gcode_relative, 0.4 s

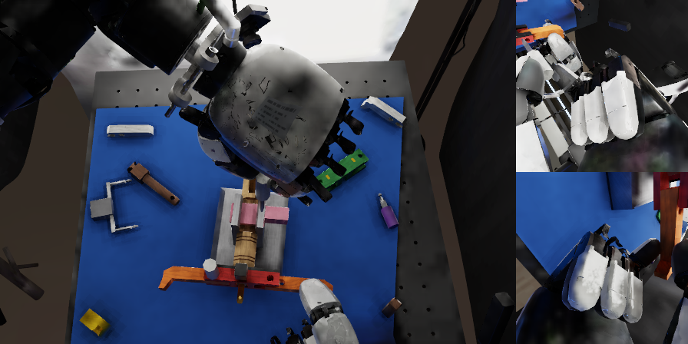R 325 -47 94, 96 -28 4, -2 6 100, 11, tips 47 92 64, 49 54 69, 27 75 4, 40 74 -11, 54 71 -26. L 403 6 225, -42 20 -89, -51 -86 5, 12, tips 32 -93 68, 27 -57 71, 13 -73 13, 26 -76 -3, 41 -77 -15. Camera 174 17 684, 46 -1 -89, -2 -100 0

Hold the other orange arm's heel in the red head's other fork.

T1 G91 G1 X1.1 Y11.8 Z-0.4 A-0.2 B0.5 C-0.2 S0.0
T2 G91 G1 X0.0 Y0.0 Z0.0 A0.0 B0.0 C0.0 S0.0
